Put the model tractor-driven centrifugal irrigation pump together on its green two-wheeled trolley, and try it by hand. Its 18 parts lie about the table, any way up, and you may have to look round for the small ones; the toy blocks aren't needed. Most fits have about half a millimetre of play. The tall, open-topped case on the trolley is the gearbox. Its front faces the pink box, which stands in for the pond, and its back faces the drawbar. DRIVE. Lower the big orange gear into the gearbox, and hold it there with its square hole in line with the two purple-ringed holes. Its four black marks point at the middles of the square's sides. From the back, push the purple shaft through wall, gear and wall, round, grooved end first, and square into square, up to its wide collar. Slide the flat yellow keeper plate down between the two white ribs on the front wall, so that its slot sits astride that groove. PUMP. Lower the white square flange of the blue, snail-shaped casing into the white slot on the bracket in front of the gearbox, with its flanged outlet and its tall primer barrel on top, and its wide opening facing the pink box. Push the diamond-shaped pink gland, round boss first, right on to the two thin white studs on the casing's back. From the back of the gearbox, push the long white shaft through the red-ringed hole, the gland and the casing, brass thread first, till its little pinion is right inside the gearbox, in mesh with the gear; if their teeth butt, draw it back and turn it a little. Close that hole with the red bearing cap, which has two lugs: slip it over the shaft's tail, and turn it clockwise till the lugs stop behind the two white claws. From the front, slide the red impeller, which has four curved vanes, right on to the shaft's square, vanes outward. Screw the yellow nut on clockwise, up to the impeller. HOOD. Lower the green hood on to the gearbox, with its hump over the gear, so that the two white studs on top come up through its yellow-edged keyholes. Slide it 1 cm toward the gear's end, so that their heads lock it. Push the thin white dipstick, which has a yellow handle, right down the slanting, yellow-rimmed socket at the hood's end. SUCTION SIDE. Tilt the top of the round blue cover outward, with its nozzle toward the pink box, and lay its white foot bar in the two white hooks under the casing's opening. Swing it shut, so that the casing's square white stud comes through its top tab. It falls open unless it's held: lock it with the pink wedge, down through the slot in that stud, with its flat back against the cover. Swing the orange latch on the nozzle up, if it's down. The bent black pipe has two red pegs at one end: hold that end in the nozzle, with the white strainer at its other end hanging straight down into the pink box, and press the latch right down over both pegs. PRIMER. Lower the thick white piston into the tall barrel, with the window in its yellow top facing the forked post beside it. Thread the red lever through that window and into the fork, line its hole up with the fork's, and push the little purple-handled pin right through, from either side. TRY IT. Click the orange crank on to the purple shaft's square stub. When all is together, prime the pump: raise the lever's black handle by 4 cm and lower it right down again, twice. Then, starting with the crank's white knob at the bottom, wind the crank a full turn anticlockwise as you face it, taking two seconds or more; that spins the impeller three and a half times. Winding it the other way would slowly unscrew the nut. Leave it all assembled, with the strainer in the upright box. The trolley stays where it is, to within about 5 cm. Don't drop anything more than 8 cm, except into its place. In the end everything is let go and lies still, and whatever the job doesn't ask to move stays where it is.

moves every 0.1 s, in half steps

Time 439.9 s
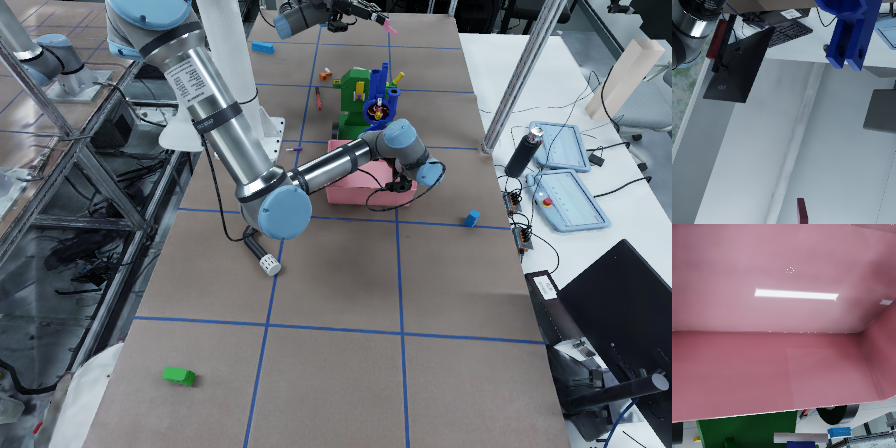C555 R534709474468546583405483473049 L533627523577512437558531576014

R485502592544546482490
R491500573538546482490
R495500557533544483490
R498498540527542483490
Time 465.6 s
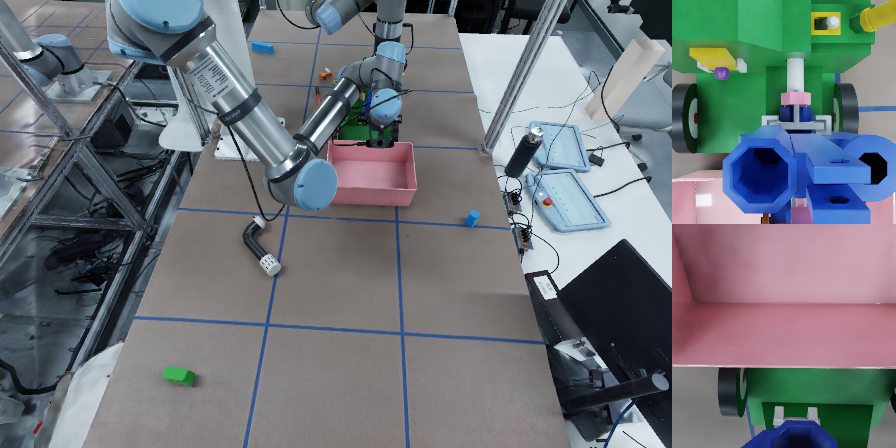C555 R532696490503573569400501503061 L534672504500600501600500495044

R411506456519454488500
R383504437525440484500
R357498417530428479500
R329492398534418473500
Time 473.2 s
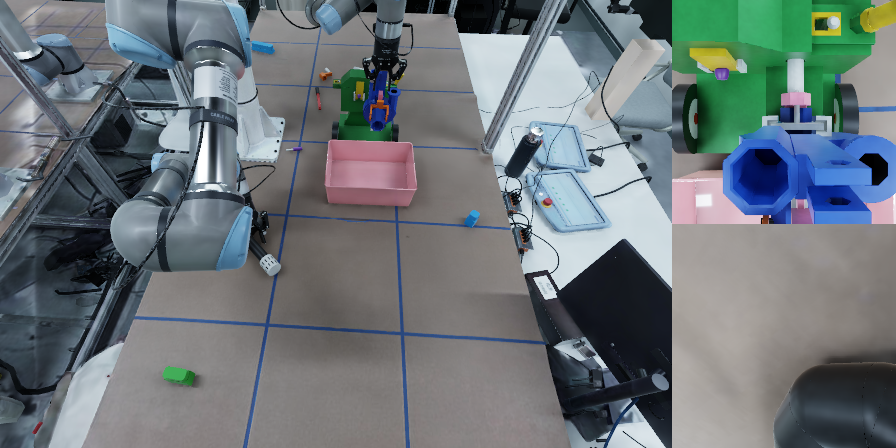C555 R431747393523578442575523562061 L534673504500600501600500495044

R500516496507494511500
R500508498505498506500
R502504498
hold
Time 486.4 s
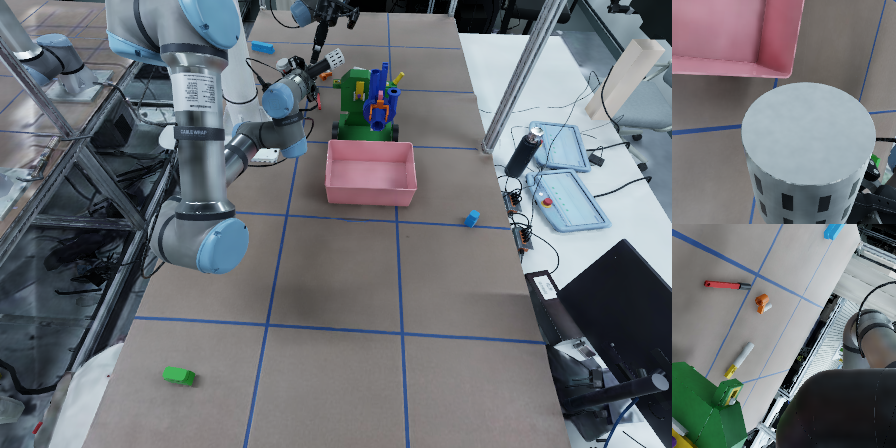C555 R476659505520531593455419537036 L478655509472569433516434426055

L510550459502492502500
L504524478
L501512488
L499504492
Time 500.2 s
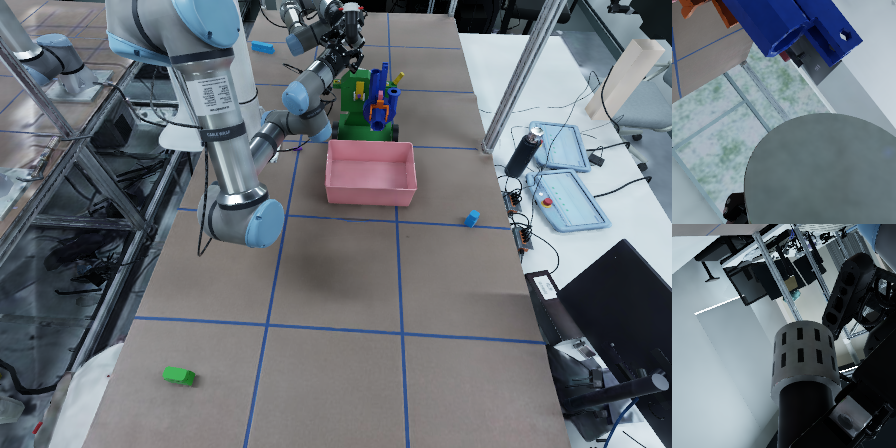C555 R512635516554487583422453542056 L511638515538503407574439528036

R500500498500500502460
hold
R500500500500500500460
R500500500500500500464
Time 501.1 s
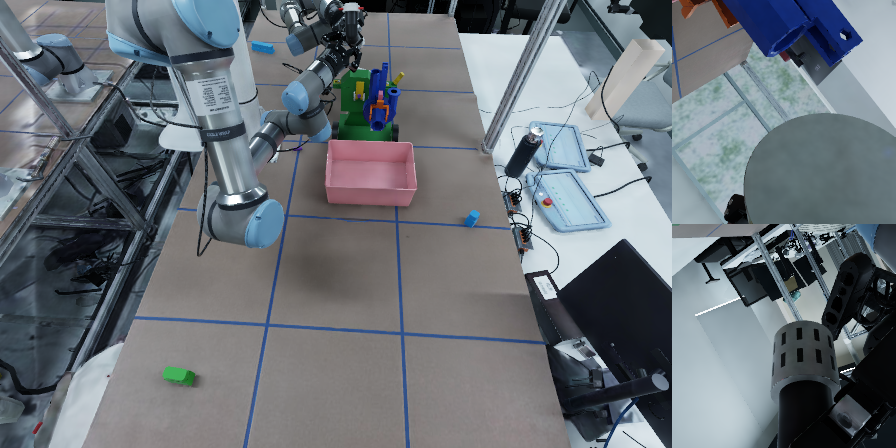C555 R512635516554487583423453542037 L511638515538503407574439528036

L500500502500500500511
L500500502500500500512
L500500502500500500512
L495500513500500500512
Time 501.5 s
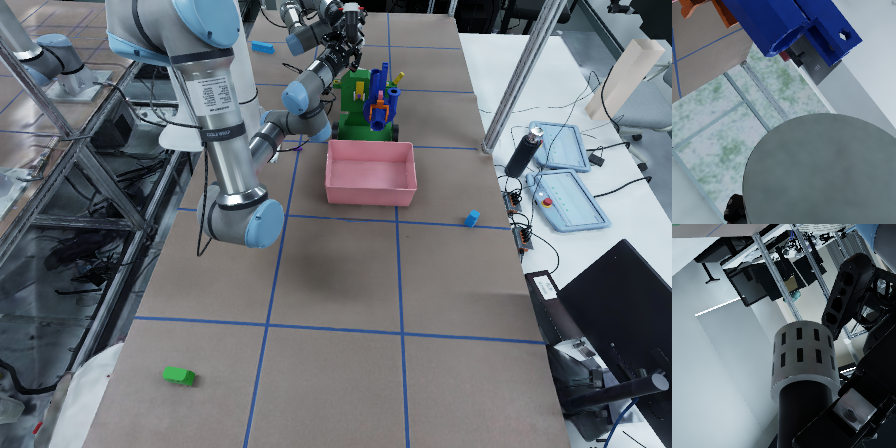C555 R512635516554487583423453542037 L512638515538503407574439528047

L490500521
L487498529
L485498532
L485500532
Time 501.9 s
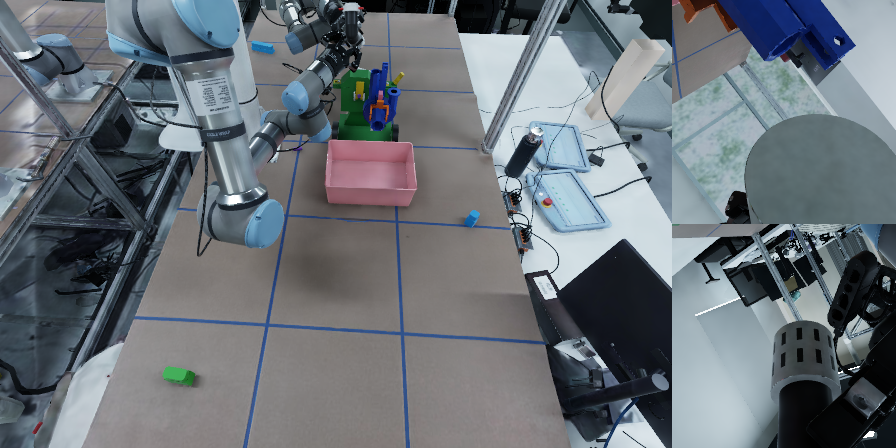C555 R512635516554487583423453542037 L511638518538503407574439528048

L485500530
L487500527
L488500521
L490498519
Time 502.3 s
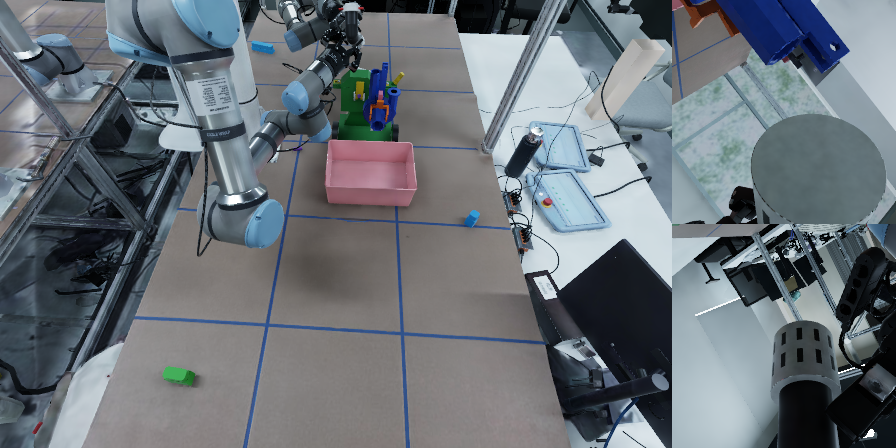C555 R512635516554487583423453542037 L509637522538503407574439528048

L490496517
L491494515
L491494515
L493494513
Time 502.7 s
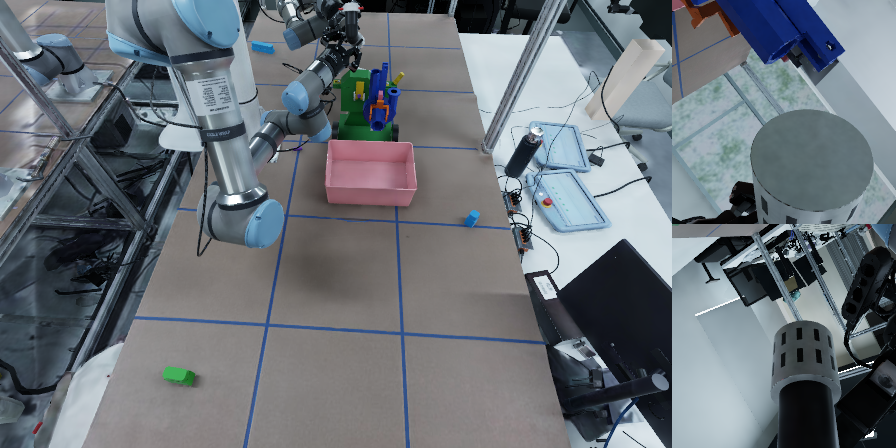C555 R512635516554487583423453542037 L508637524538503407574439528048

L493494511
L493494511
L495496509
L495496509
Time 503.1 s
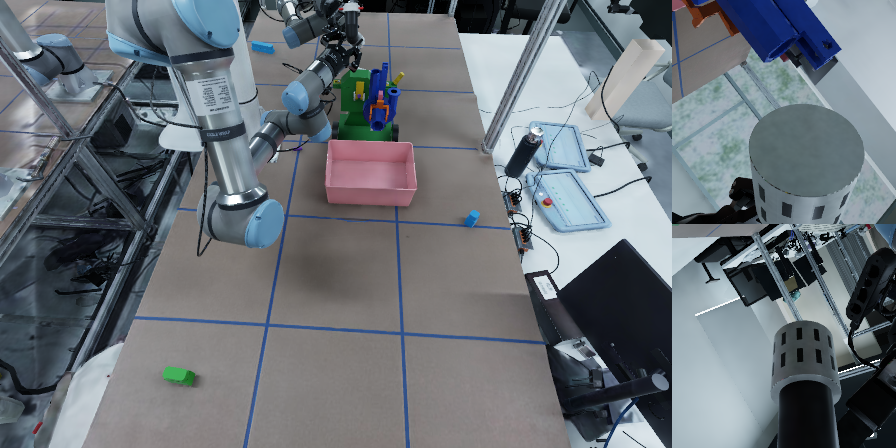C555 R512635516554487583423453542037 L508636525538503407574439528048

L495496507
L497496506
L497496506
L497496506
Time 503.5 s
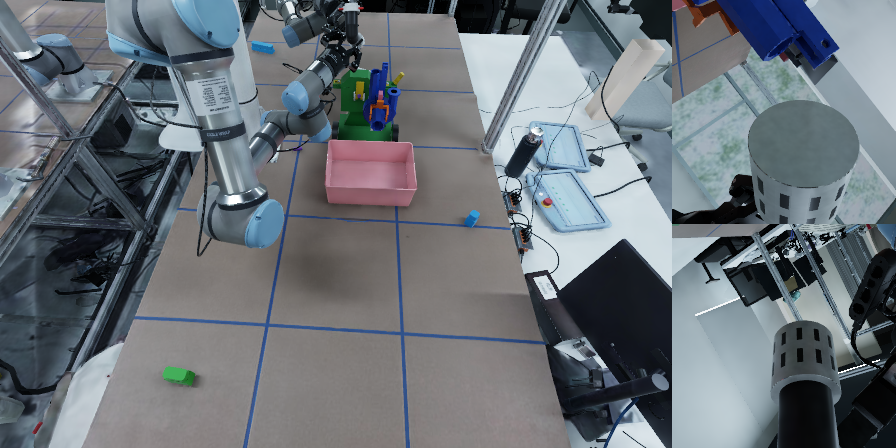C555 R512635516554487583423453542037 L507635526538503407574439528048

L497496506
L497496506
L497498506
L497498506
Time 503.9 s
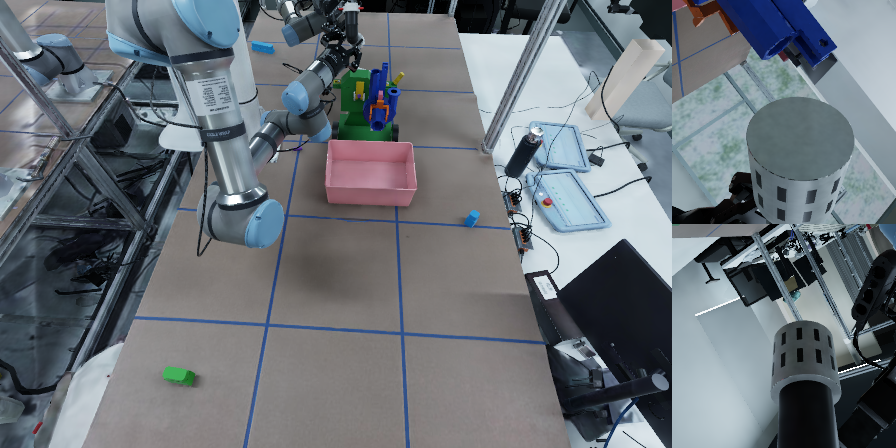C555 R512635516554487583423453542037 L507635527538503407574439528048

L497498506
L497496506
L499498506
L498498504
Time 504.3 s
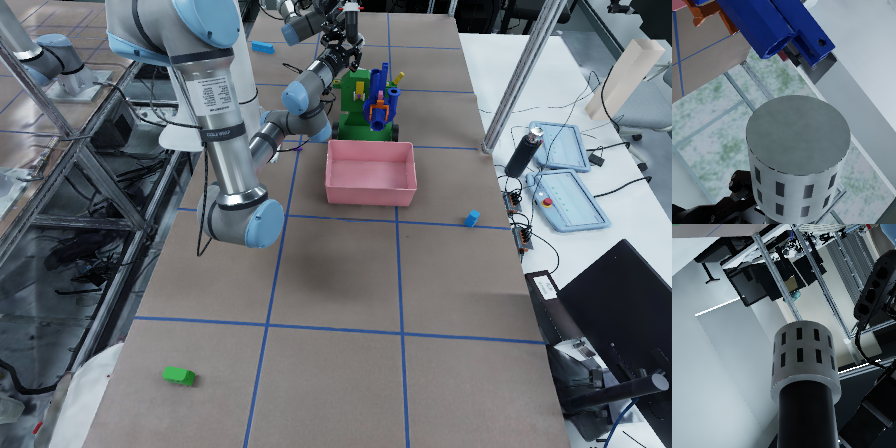C555 R512635516554487583423453542037 L506635527538503407574439528048

hold
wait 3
R497514488492500499490
R494554454472498499490
R483606405446498499490
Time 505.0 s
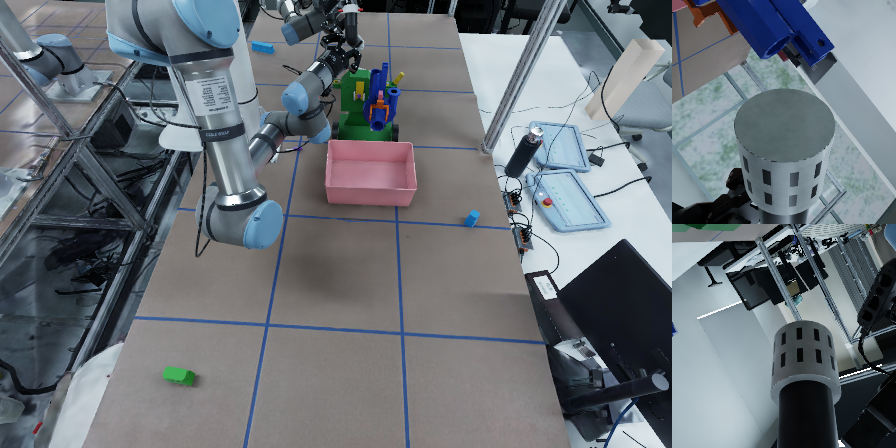C555 R511638514554490584423455544037 L506634528538503407574439528048

R472650352422496502490
R458674311408494505490
R463640343426496505490
R457626341431496509490
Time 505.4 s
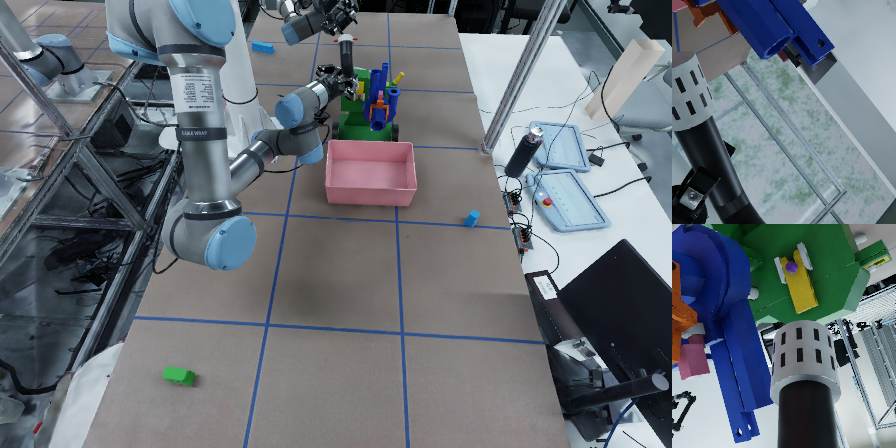C555 R507656496552519583422470555037 L506634528538503407574439528048

R461594371447496509490
R471564406463498508490
R480538440476498504490
R489520465486500503490
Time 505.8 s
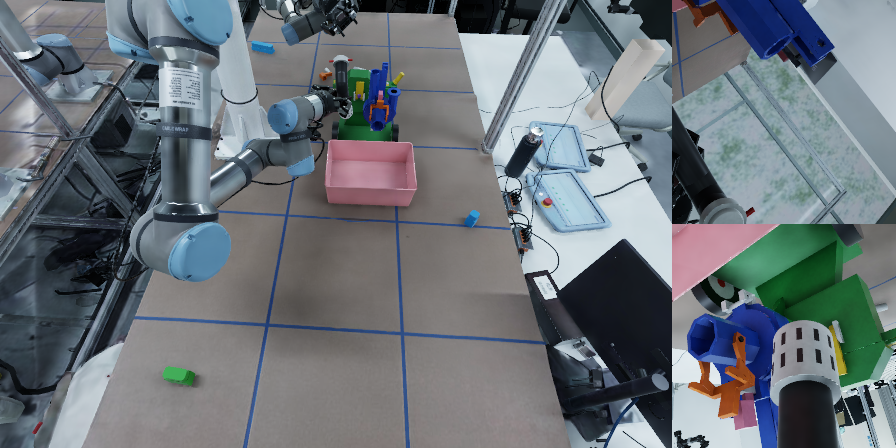C555 R504665484550535579422478559037 L506634528538503407574439528048

R494508482494500501490
R499502490
R499500494
hold
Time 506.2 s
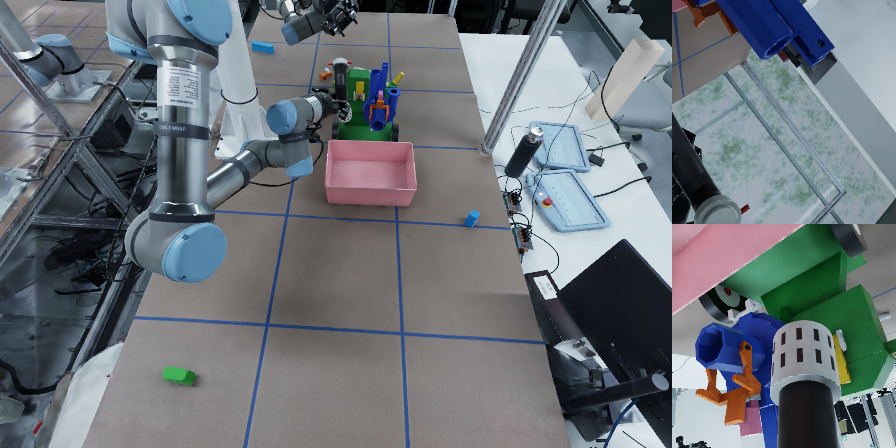C555 R503666482550537578422479559037 L506634528538503407574439528048

hold
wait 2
R518522498492500501490
R563580488472502503490
R621650466449506509490
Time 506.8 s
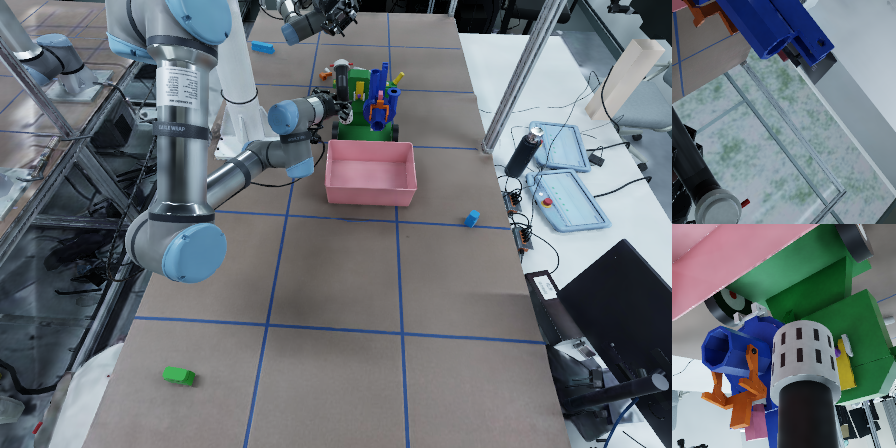C555 R506669482550540577422482560037 L506634528538503407574439528048

R671700441429510515490
R647670446439510514490
R654664429439512518490
R626628436453510517490
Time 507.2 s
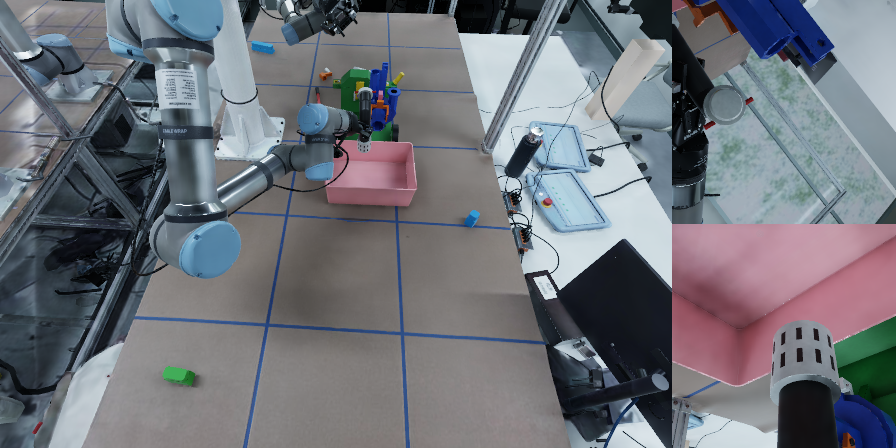C555 R524690475550561561426494567037 L506634528538503407574439528048

R594590449467508513490
R561556466479504508490
R534530481488502505490
R517516490494502503490
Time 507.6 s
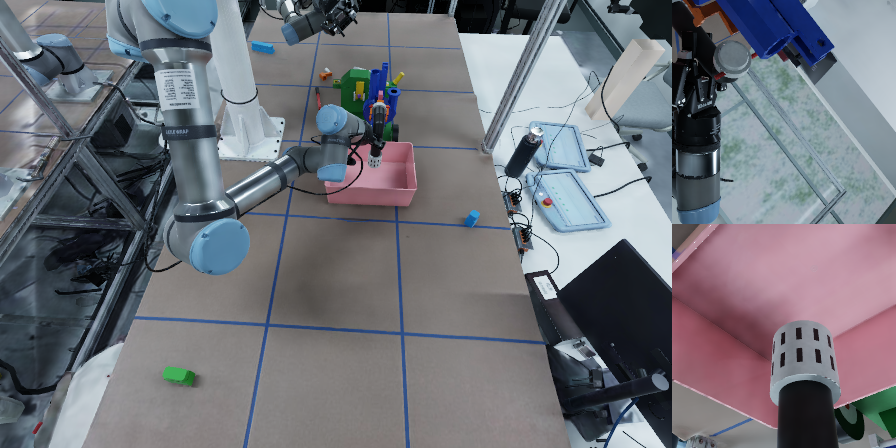C555 R533699470549569553427499569037 L506634528538503407574439528048

R508508497
R504506500
hold
hold
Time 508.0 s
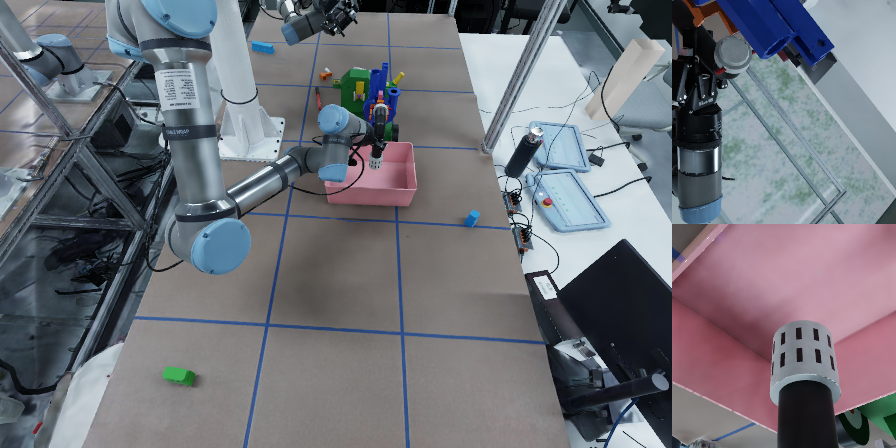C555 R533699470549570552428499569037 L506634528538503407574439528048

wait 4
R498498502
R498498502500496500490
R500510502
R500522502
R502522500
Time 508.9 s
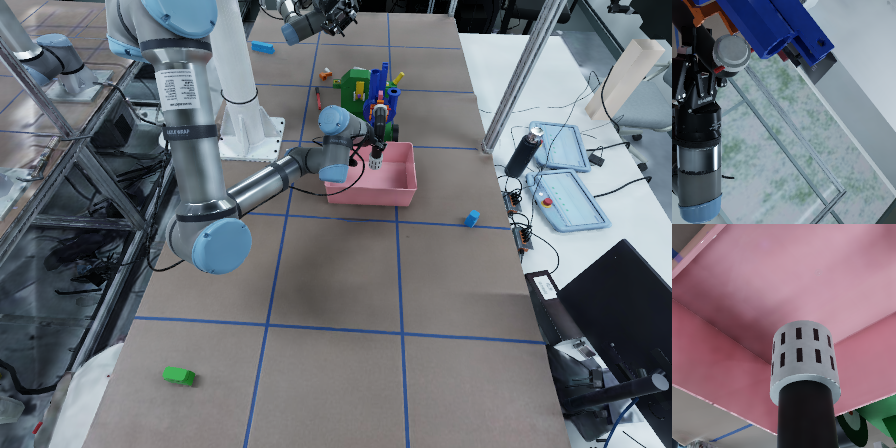C555 R533701470548570553427499568037 L506634528538503407574439528048

R502530500
R500536500
R502530500
R502536500
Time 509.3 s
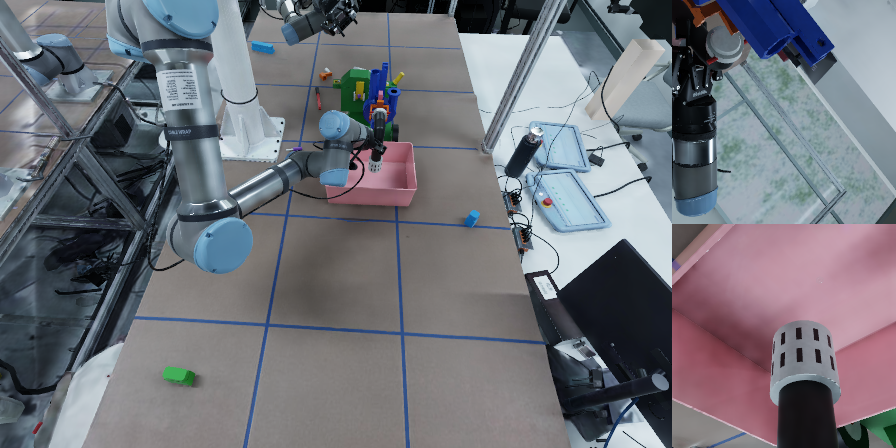C555 R533704470548570553427499568037 L506634528538503407574439528048

R502538502
R502532502
R500534502
R500534502
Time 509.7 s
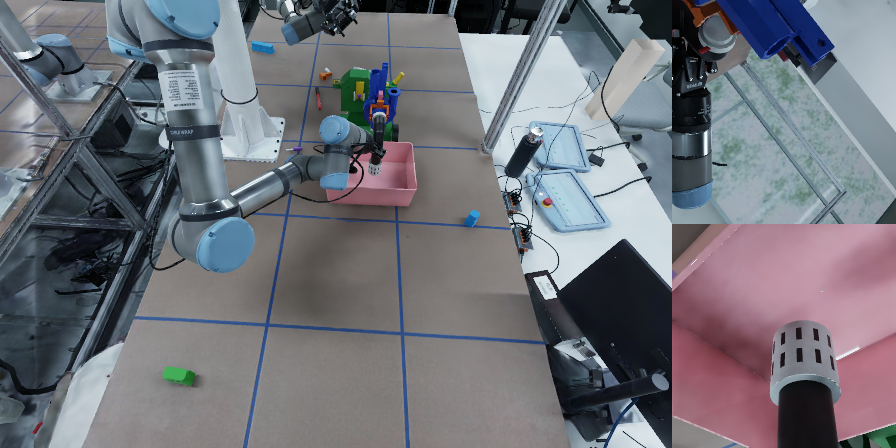C555 R534708470548570553427499568037 L506634528538503407574439528048

R500532500
R502532500
R502530500
R502530500
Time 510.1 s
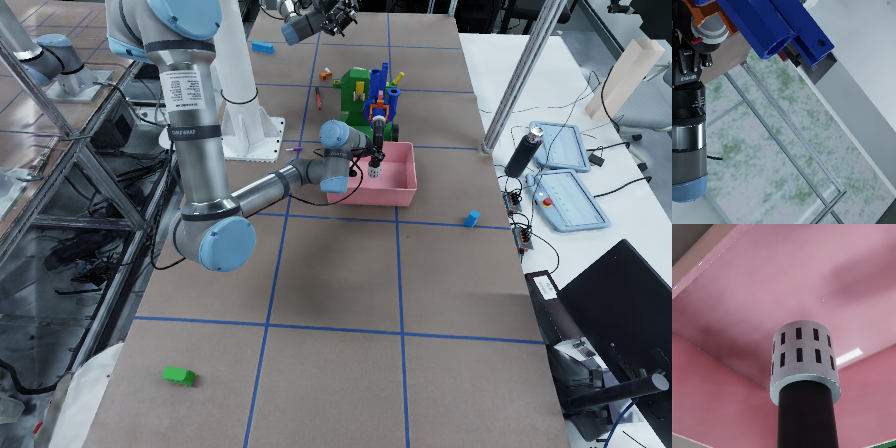C555 R533712470548570553427499568037 L506634528538503407574439528048

R502526500
R502524500
R500522500
R500522500
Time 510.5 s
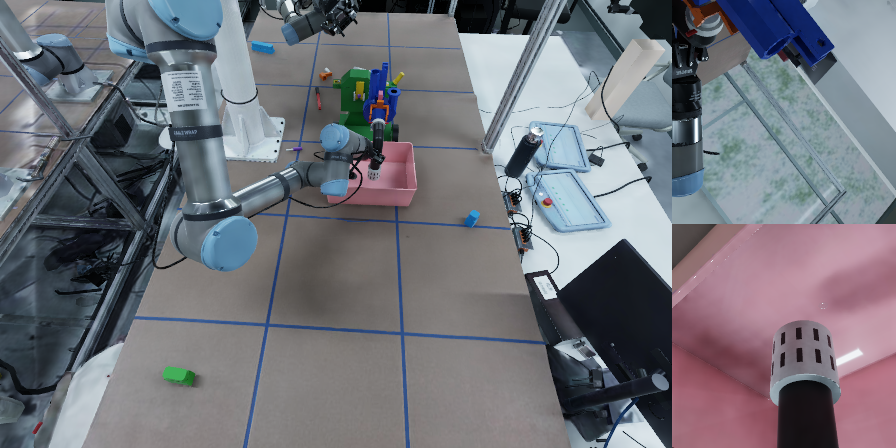C555 R533715470548570553427499568037 L506634528538503407574439528048

R500520500
R502518500
R502516500
R502514502
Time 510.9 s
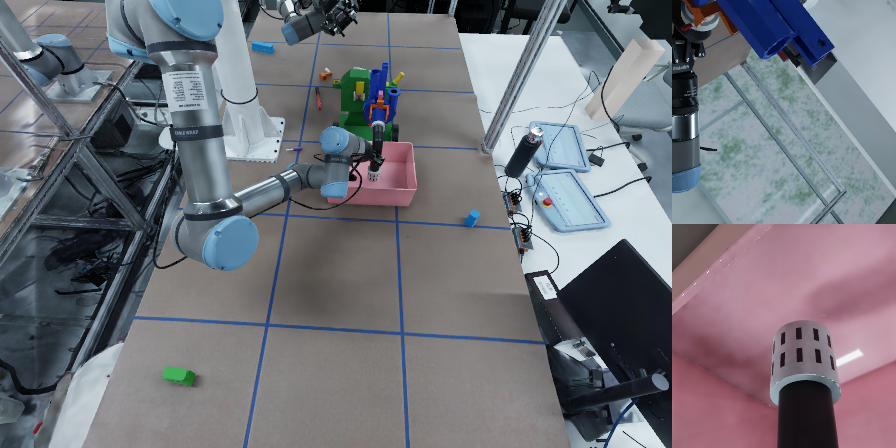C555 R533717471548570553427499568037 L506634528538503407574439528048

R502512504
R502512504
R502510504
R500510504
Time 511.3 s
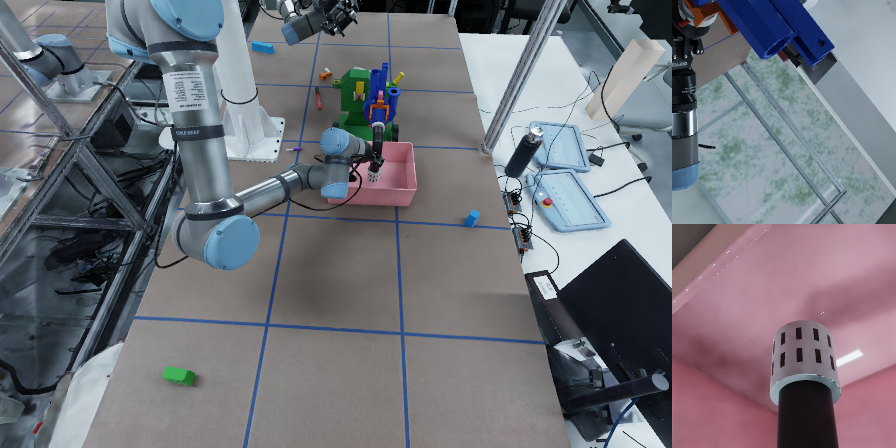C555 R534718471548570553427499568037 L506634528538503407574439528048

R500510504
R500508504
R502508504
R502508504
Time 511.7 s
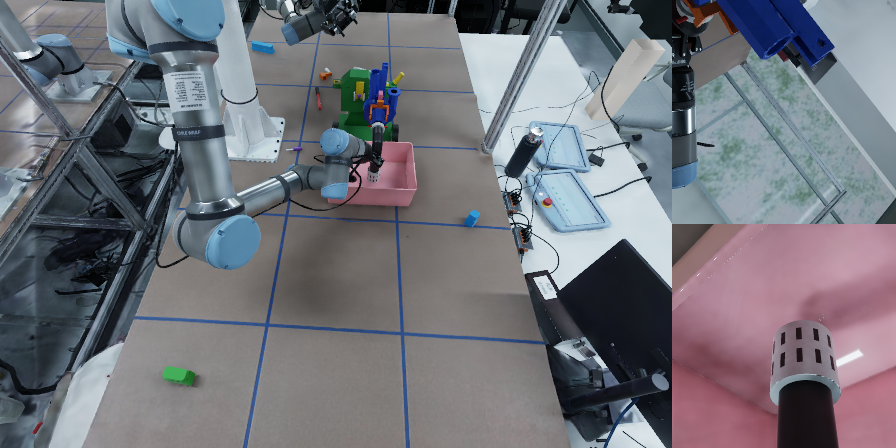C555 R533719472548570553427499568037 L506634528538503407574439528048

R502508502
R502508502
R502508502
R502508504
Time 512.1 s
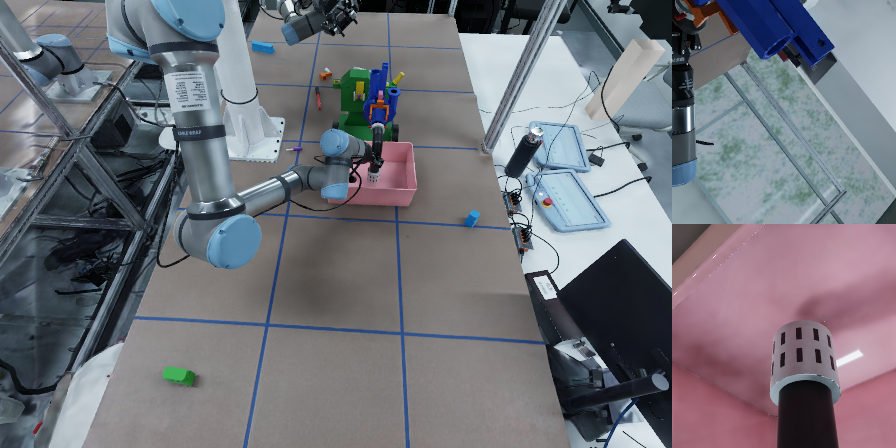C555 R534720472548570553427499568037 L506634528538503407574439528048

R500508504
R500508504
R500506502
R502504502
